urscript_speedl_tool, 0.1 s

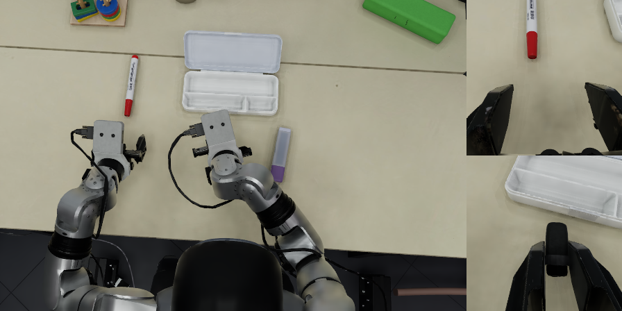R -32 881 279, -17 66 73, 97 -3 25, 17. L -211 877 269, 7 63 77, 100 -1 -9, 60. Camera 933, 0 97 26, 100 0 0

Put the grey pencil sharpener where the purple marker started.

speedl(in_tool([-0.006, -0.006, 0.010, 0.03, 0.01, 0.00]), a=5) # right
rq_move(255) # right
speedl(in_tool([0.006, -0.003, 0.004, 0.00, 0.00, 0.00]), a=5) # left
rq_move(67) # left
